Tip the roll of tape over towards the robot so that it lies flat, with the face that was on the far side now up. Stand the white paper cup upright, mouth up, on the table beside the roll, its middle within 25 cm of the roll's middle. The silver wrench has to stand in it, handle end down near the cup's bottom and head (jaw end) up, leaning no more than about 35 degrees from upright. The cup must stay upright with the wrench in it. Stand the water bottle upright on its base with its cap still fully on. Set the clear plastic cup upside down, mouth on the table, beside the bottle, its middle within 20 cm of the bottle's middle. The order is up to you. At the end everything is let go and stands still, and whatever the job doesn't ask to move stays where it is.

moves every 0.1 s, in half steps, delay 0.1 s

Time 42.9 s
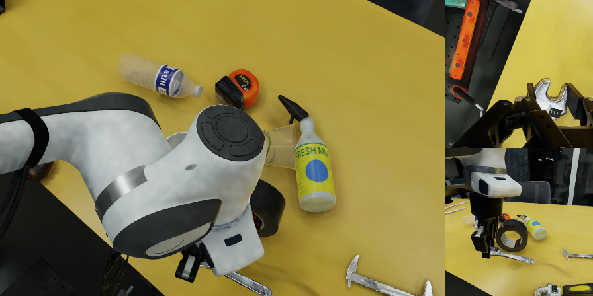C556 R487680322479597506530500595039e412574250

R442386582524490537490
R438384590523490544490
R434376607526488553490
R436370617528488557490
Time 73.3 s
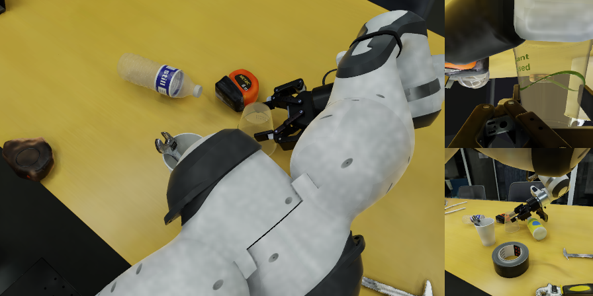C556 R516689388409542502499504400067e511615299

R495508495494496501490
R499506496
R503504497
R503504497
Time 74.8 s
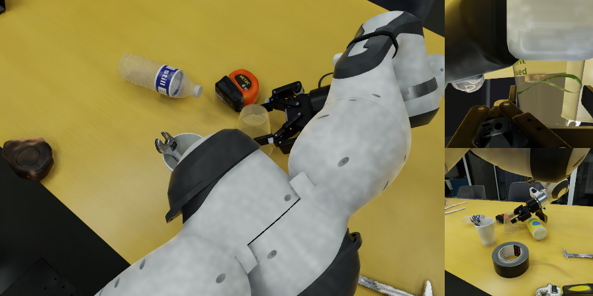C556 R516691386409542499502500400085e511616300

R494490510504502501507
R494488510
R494488510
R496488507
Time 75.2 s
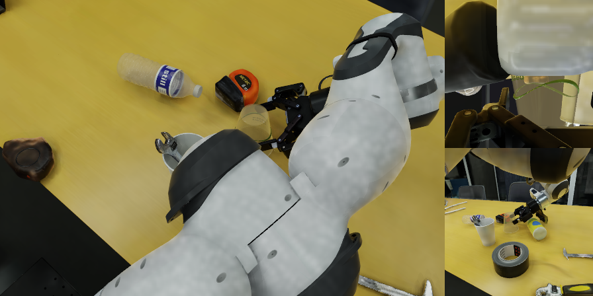C556 R516691387410543499502501400089e511616300

R495488505
R497490503
R498494500
R497496497
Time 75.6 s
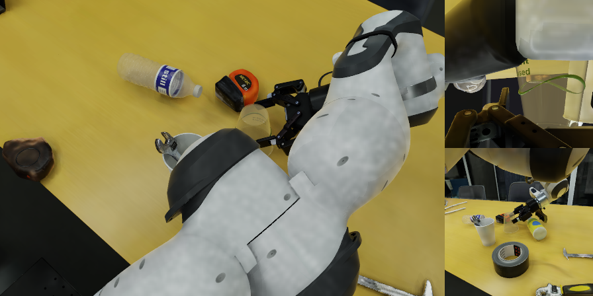C556 R516690388409543500501502400089e511616300

R536472497
R578446499
R554418520498508492500
R516408541497516486500
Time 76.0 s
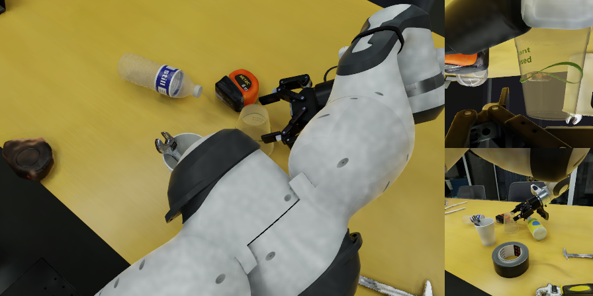C556 R521683388410545502499504400089e510614300

R463432552494518483500
R431456556491520482500
R414476550489518480500
R429492530490514484500
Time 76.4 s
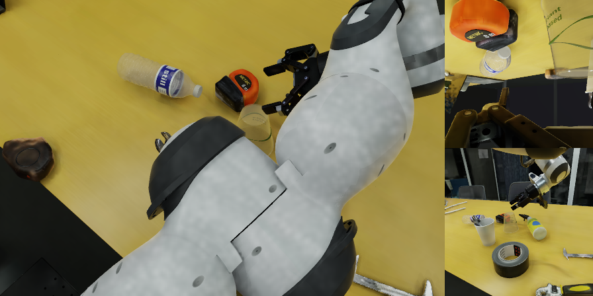C556 R516674399415552511490505401089e506606299

R430500526490516484500
R433504527490518484500
R426506535490520484500
R439504528490516486500
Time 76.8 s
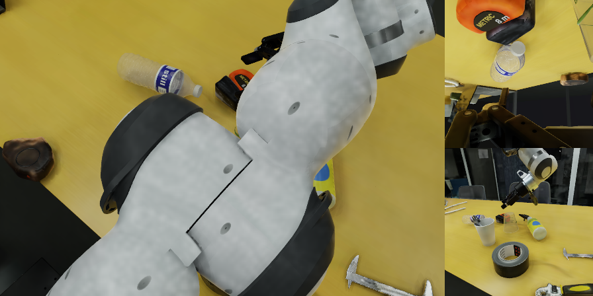C556 R506674404421559515483503401089e498596298

R433506531492516485500
R433508537492518483500
R424512543491520482500
R438508534490516486500
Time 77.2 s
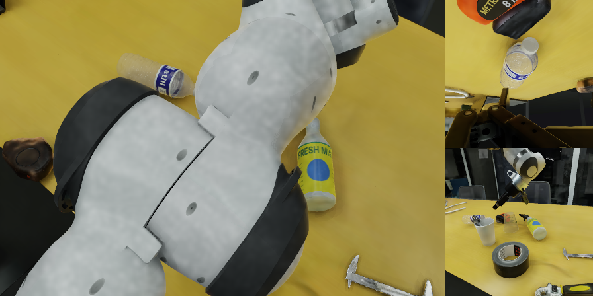C556 R494677411428566520475503403089e490589298

R436512534490516486500
R437516538490518486500
R435522545492520485500
R442518539493516489500
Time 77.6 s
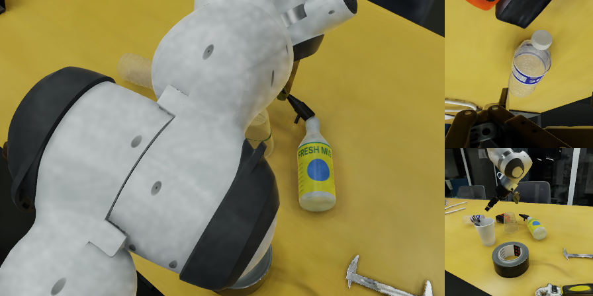C556 R487680416434572523469502405089e485586298

R447518534494514491500
R458516529494512493500
R464516528494512493500
R467514527495510495500
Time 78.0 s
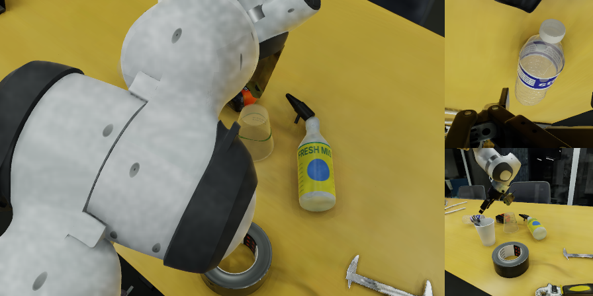C556 R480684420439575525464502407089e481585300

R471510524495508495500
R477506522495506497500
R480504519495506497500
R484504518495506497500
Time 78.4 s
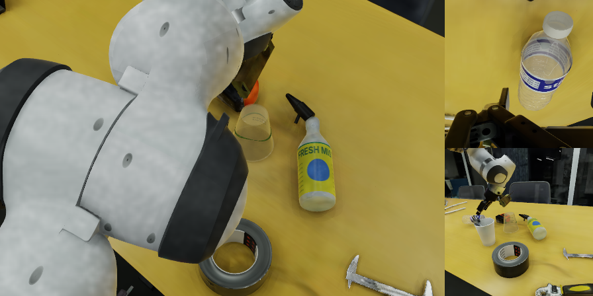C556 R476686422442577526461501408089e479585301

R484506518495506497500
R482508519495504495500
R486506518495504497500
R489502515
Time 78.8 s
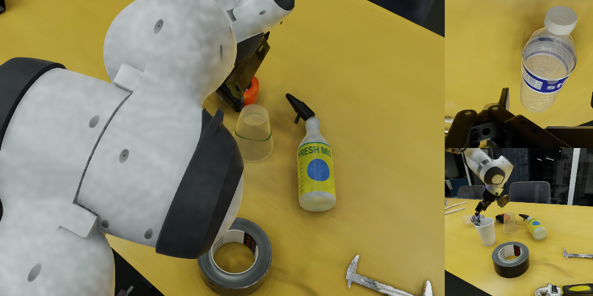C556 R474687423443578527459501409089e479585302

R495500514
R497500511
R499500511
R499500511
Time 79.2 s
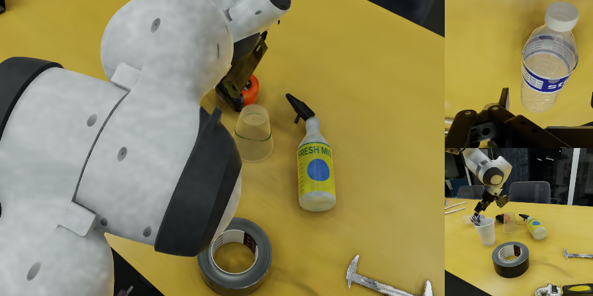C556 R474687423443578527458501409089e478585302

R499500511
R499498513
R500498510
R502500508
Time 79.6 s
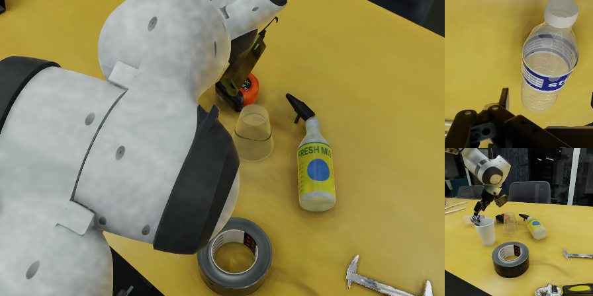C556 R473687424444579526458500409089e478585302

R503504505
R503506503
R500504502
hold
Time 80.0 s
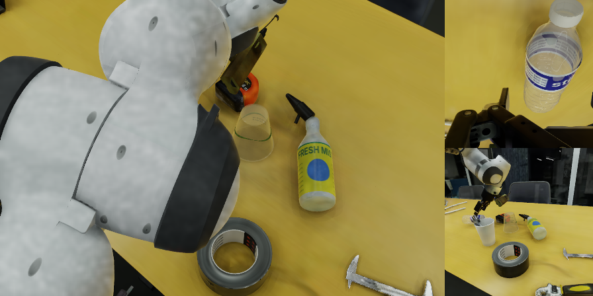C556 R474687425444579526457500409089e478585303

hold
R498498499
R497496497
R497498497
R497498497
R497498497
R499498496
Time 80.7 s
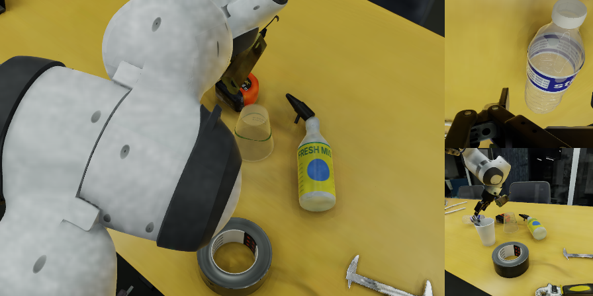C556 R473687425444579526458500409089e479586303

hold
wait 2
R493528498
R486556495
R484574494502502500500
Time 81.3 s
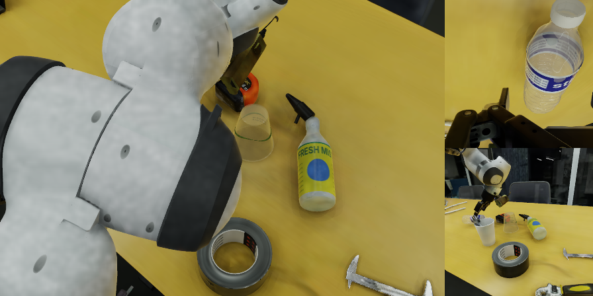C556 R472690424443578525458498409089e479587304

R485574499
R487562505
R490536509503504497460
R494518510505504497460
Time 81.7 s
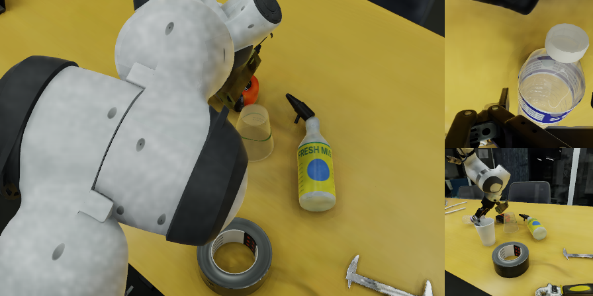C556 R471698423443579524459498409086e480588306

R496508509505504497460
R500506508505504497460
R500506506506504499460
R500506506504504499460
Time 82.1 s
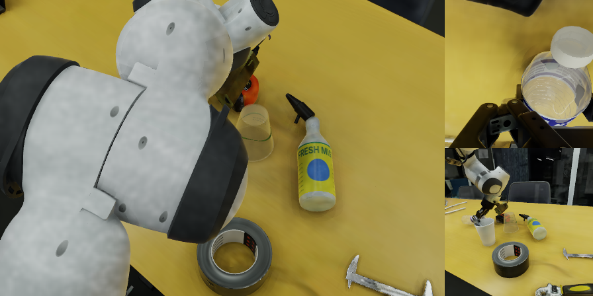C556 R470698424443579524458498409061e480589306

R499506504504504499460
R499506502502502500460
R498506499
R497506497
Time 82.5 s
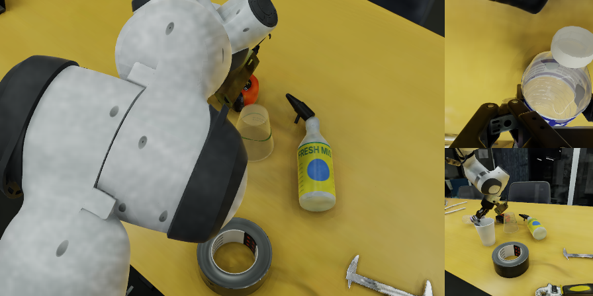C556 R471698425444579526457500410061e480589306

R499506496
R499506496
R502488483
R507470471
R510454458
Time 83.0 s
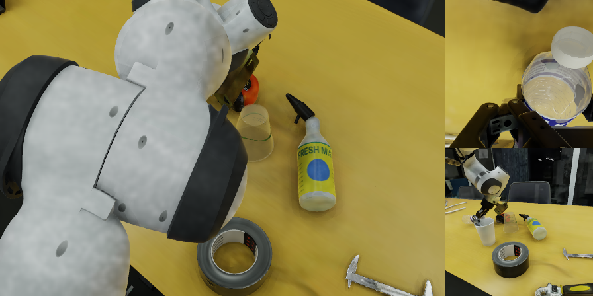C556 R471698424444579527457500410061e479588305

R517436451
R514440457
R506448468
R498462476
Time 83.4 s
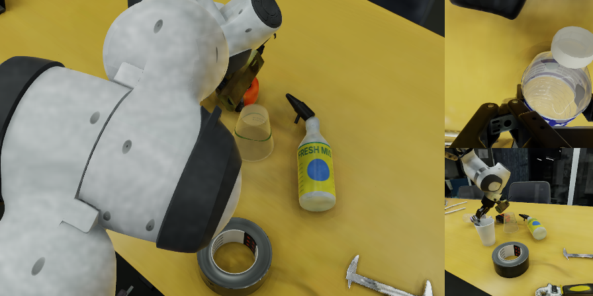C556 R473694421446579528456502410061e478585302

R493472481
R494476485497496505490
R495476487
R498476490
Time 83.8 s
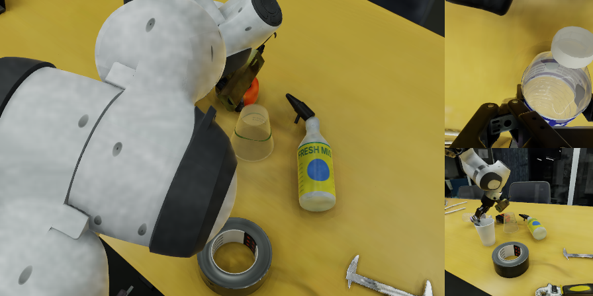C556 R473693419445579527457501410060e477583301

R499482494
R500490498
hold
hold
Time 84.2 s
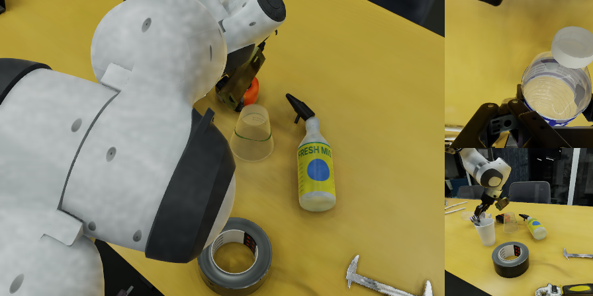C556 R473690418444579526458500409060e477582299

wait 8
R505488497494502485490
R512472489486502470490
R516460482481500455490
R520450481478500446490
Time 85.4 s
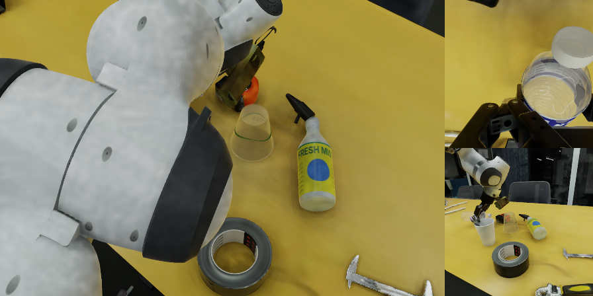C556 R473688416453586520458498409060e474581299

R521446478477500442490
R525450475477500442490
R526456473476502444490
R530462472476502444490
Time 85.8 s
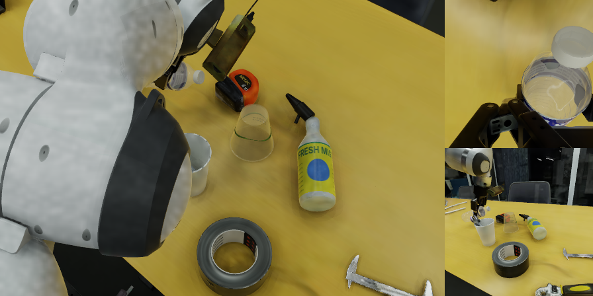C556 R475683414475596510458499409060e467577297

R531466474476502444490
R531466476478500444490
R530468478478500446490
R530468480478500446490
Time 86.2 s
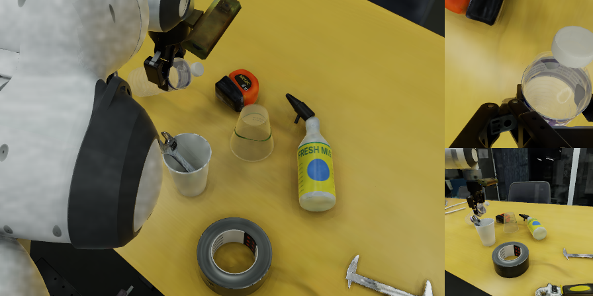C556 R478680409505600496459498409060e462576297

R530466480478502444490
R529466485478502444490
R528468489480500443490
R527472493480500445490
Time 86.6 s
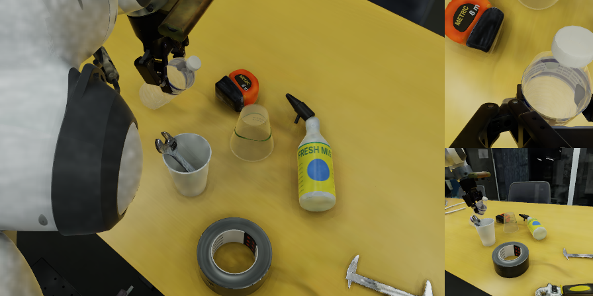C556 R481676404528595485458498409060e458577299

R528474495480500445490
R526476498478500446490
R525474500480500443490
R523472502480500443490
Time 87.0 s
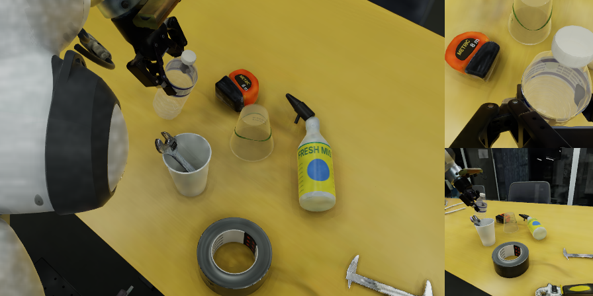C556 R484673400551582474458498409060e455579303

R518490508485500454490
R514506513490500467490
R514514515494500477490
R514514515498500482490
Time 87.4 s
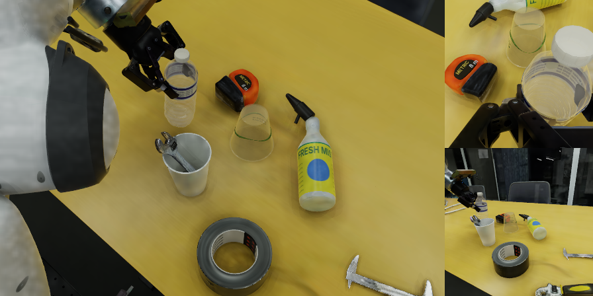C556 R485674398564570468458497409060e452582308

R512510516500498484490
R508504517501498485490
R504502517501498487490
R502504516501498489490
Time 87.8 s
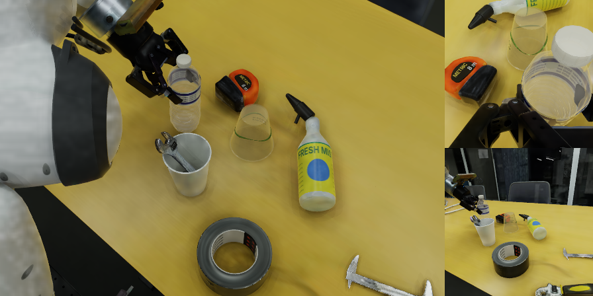C556 R486677398567567467458498409060e452584310

R502504518502498491490
R504502517502498491490
R504500517502498491490
R504500517502498493490
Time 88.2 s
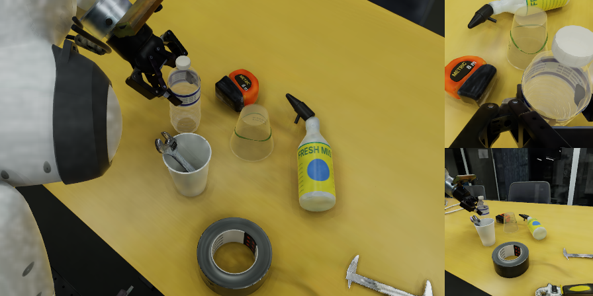C556 R486677398567566467458498409060e452585311

R504500517502498493490
R504500516502498493490
R504500516502498493490
R502500516502498493490
R499500513
R500500508
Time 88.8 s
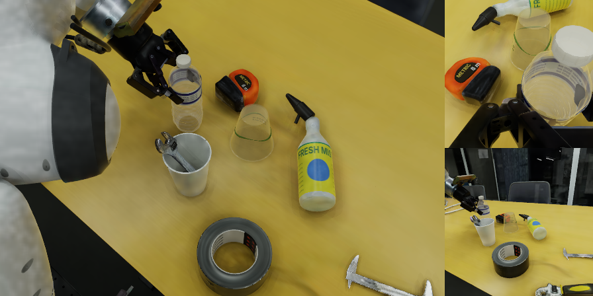C556 R487677400570564468459500409060e451585312

hold
hold
hold
hold
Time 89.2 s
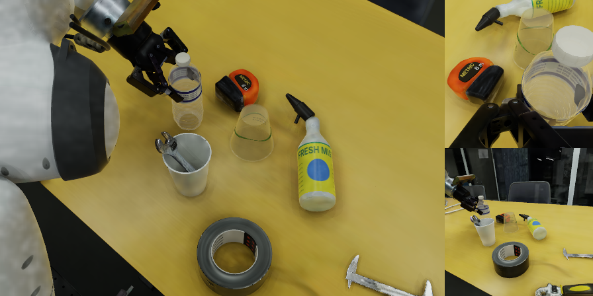C556 R487677400570564468459500409060e451586312

hold
R500500498500500500529
R500500498500500500529
R500500498500500500529
R500498498500500500521
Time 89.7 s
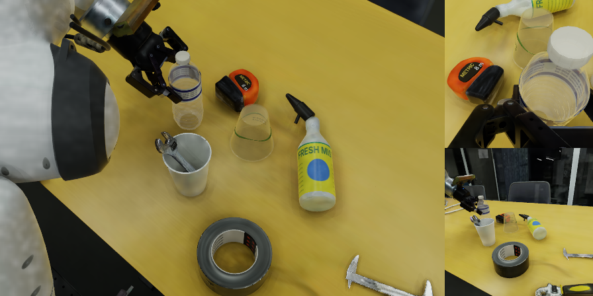C556 R487678400570564468458500409076e451586312

R500496498500500500513
R500496498500500502505
R500496498
R500496498
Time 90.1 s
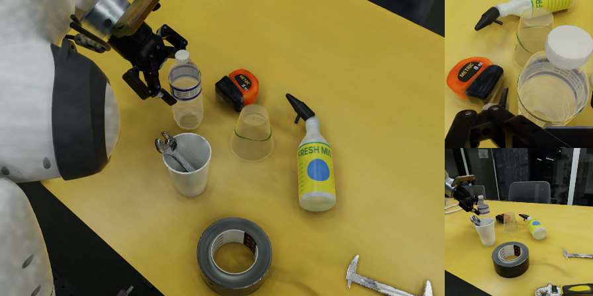C556 R487678400570564468458500409089e451586312

R500496498
R500496498
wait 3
R473472509
R449444519
R432416525
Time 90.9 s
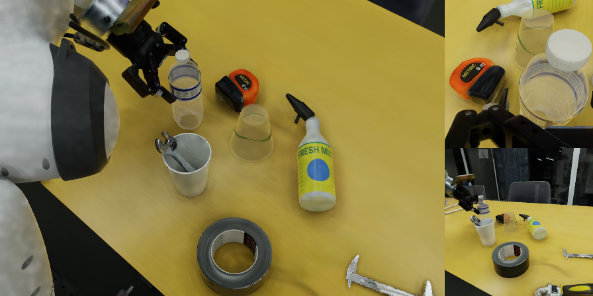C556 R484673402570564469458502409089e450586312

R425396529
R438386524
R453382518
R472420511
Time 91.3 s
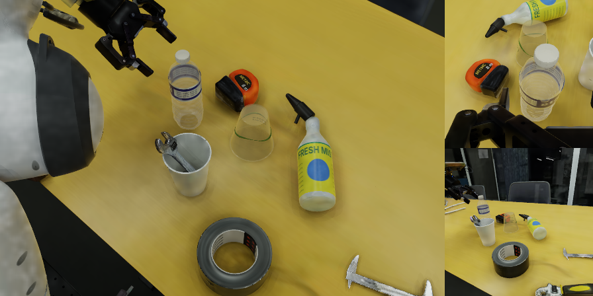C556 R476655405570564470459502409089e447585311

R485458506
R492492502
R494506500494500501500
R494510500
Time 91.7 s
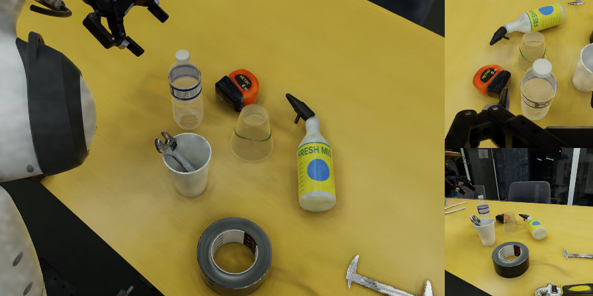C556 R475651405570565470459502409089e446585311

R494508501
R495506503
R497504505
R499500504
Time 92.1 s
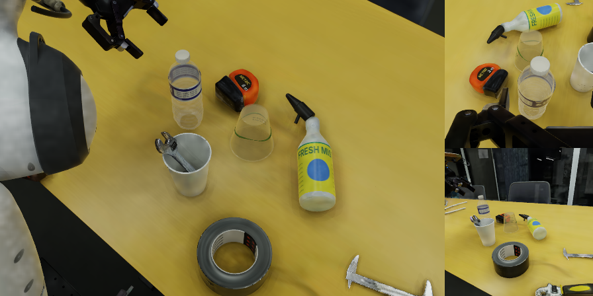C556 R474652405570564468459500409089e446585312

hold
hold
hold
hold
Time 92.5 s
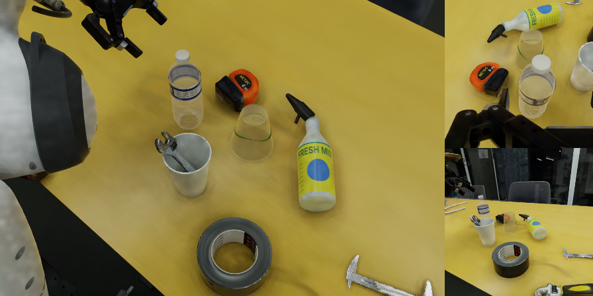C556 R474652406570564468459500409089e446586312

hold
hold
hold
hold
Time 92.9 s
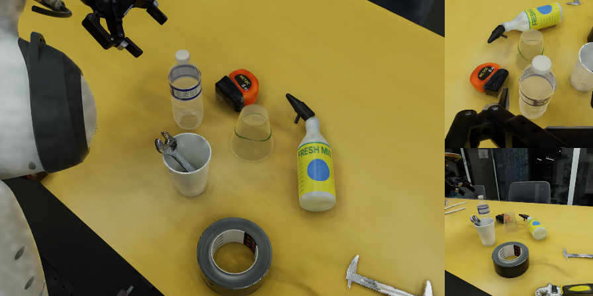C556 R474652406570564468459500409089e446586312

hold
hold
hold
hold
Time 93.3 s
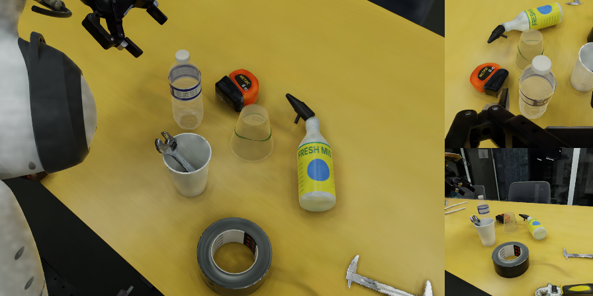C556 R474652406570564468459500409089e446586312

hold
hold
hold
hold
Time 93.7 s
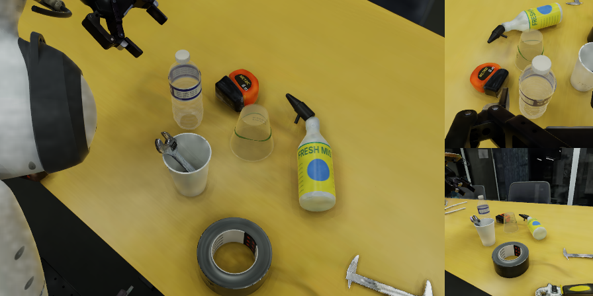C556 R474652406570564468459500409089e446586312

done
